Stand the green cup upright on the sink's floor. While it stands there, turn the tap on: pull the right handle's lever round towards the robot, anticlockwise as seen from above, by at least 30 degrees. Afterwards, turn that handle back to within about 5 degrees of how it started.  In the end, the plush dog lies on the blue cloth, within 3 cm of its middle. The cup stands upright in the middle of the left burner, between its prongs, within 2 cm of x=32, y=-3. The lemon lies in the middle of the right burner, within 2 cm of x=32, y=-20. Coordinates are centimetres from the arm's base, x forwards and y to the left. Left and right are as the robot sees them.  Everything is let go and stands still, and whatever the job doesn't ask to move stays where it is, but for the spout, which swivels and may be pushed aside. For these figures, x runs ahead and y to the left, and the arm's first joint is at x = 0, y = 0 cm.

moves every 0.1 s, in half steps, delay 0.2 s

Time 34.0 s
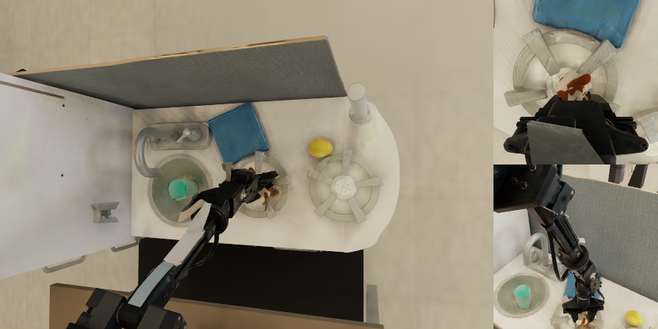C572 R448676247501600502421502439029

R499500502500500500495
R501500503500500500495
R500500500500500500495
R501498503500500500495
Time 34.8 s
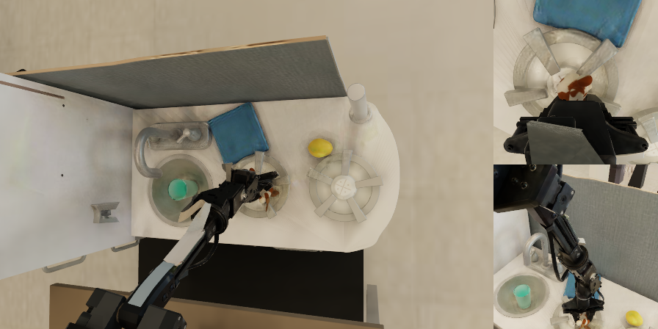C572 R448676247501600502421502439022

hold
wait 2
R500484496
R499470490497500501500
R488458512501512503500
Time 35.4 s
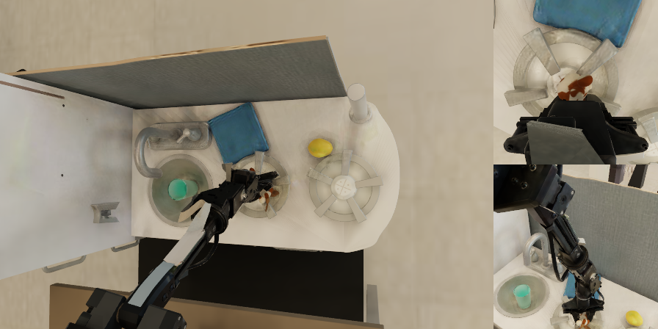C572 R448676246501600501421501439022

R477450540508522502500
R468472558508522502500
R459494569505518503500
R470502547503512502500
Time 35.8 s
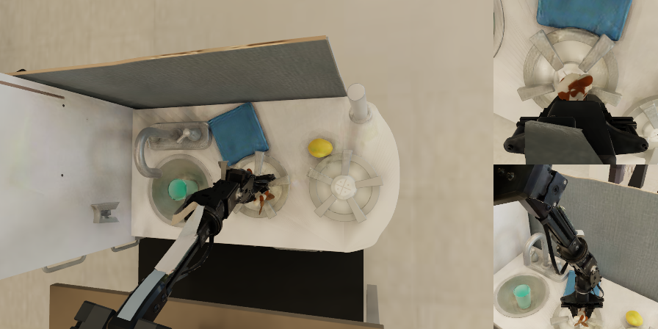C572 R446670250500600500414500450022

R470506543501510503500
R467500557502518504500
R471498550506514501500
R468500546504510500500
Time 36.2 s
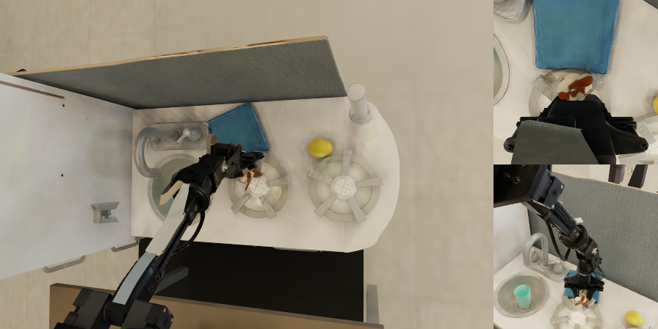C572 R440670261498600503408500460022

R468502551503514502500
R472502548503512502500
R478512533502508501500
R483520525502506501500
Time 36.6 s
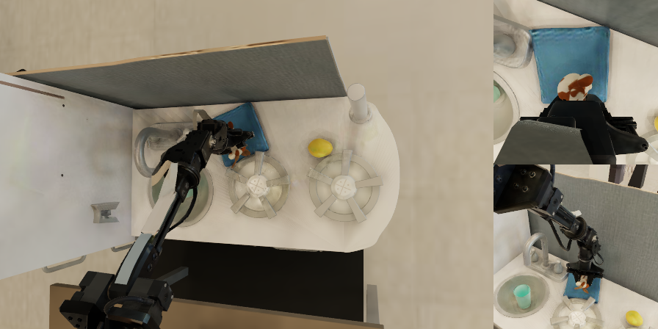C572 R435670270498600505405500469022

R487522518
R491514511
R493510508502502501500
R496510507
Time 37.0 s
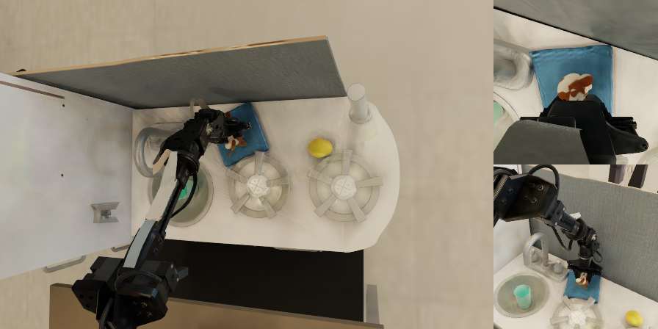C572 R433674274498600505404499471022

R499512506504500500500
R496512507
R496512507
R496512507
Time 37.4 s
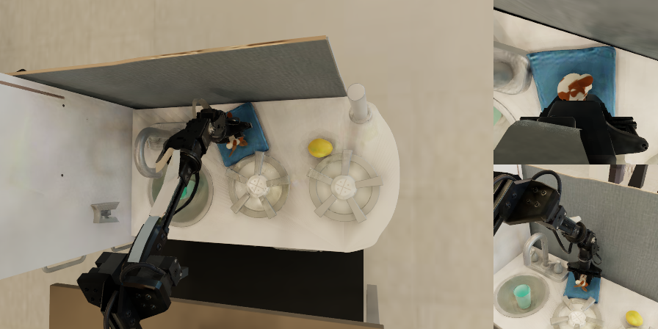C572 R433676274498600505404499472022

R496506507
R495504504
R496504502
R496504502
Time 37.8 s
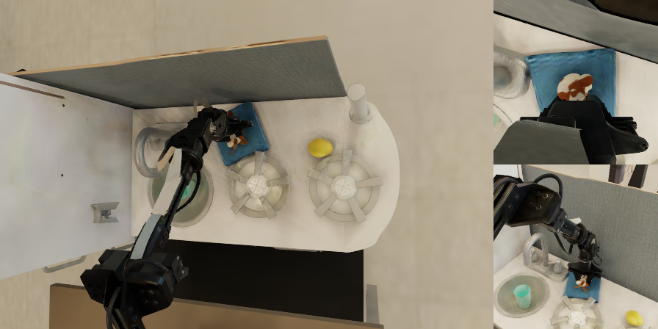C572 R433677275498600506404499472022

R496504502
R496504502
R497504501
R497504501
hold
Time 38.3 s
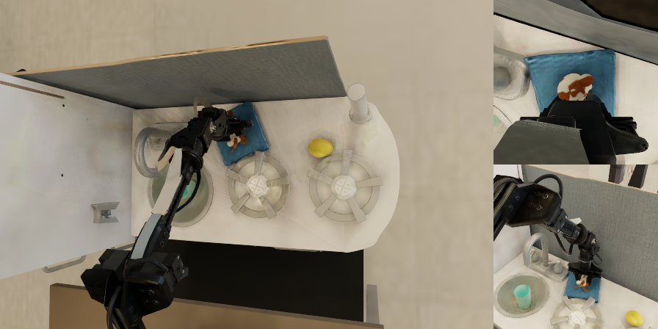C572 R433677275498600507404500472022

hold
hold
R499502497500500500534
R498500499501500498534
R500498500500500500521
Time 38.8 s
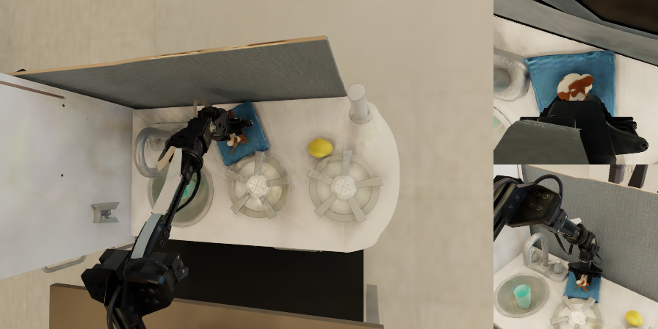C572 R433678275498600507404500471034

R502492504
R502492504
R502494504
R503496502
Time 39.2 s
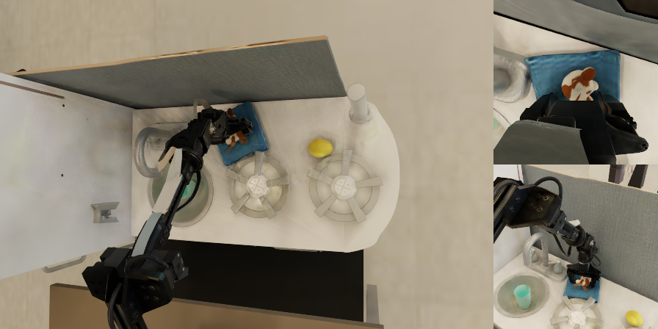C572 R432679275498600506404499472055

R504460493
R501424487497500501500
R498414487504506498500
R496426484509512496500
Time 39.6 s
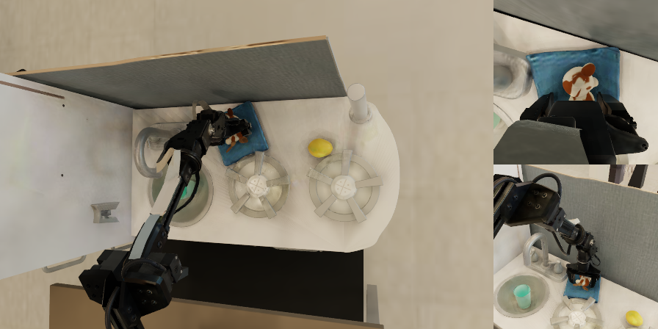C572 R432673273498600506404499472055

R485462463509522496500
R470488452510530499500
R465500445508528498500
R465502445508528498500
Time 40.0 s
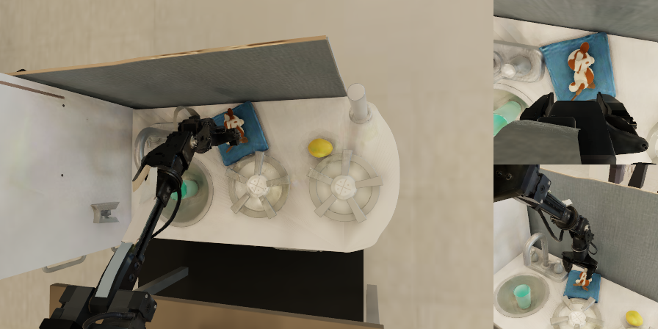C572 R429664267499599512400500492055

R465500445508528498500
R466500443508528498500
R466500447510528499500
R462502450509528501500
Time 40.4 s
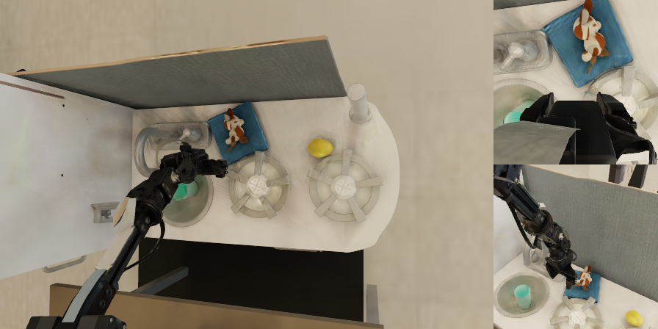C572 R423665255504598517402501518055

R459506455507526500500
R456508460508526498500
R447520469506512497500
R435528476506496497500
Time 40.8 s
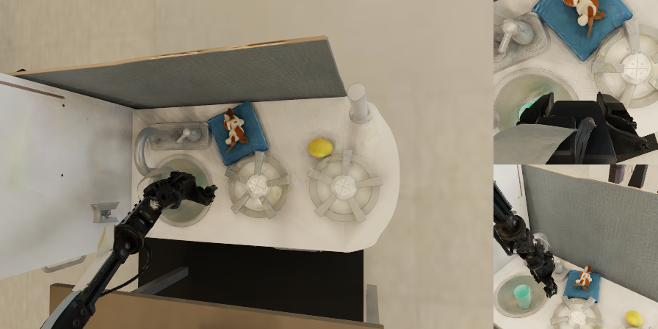C572 R417667246510597521410500544055

R437526481506494497500
R457524482502494497500
R466520491502494497500
R468518495502496497500
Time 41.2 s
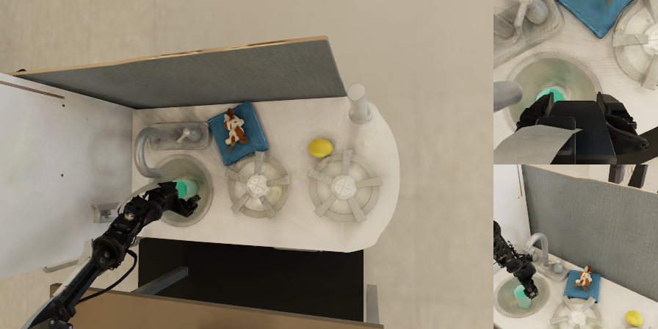C572 R406670243512596526411499545055

R470518496502496497500
R473514498502496497500
R479512499501496494500
R484510500503496495500
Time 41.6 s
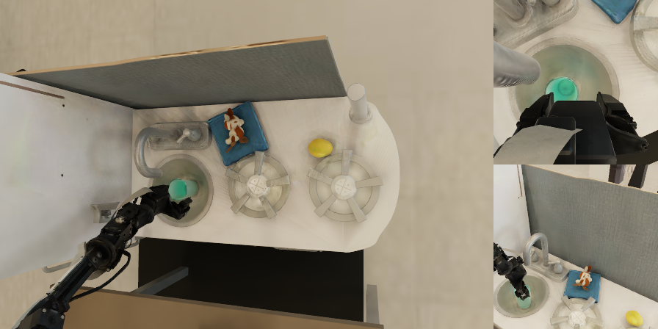C572 R401674242512596527411499545055

R484510500
R486508501
R486508501
R488508500502498497500
